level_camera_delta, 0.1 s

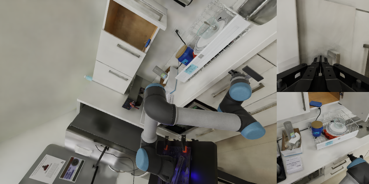R 164 629 699, 39 47 79, -20 88 -42, 1. Camera 551, -31 16 94, 45 89 0

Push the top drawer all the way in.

R502499503500500500499
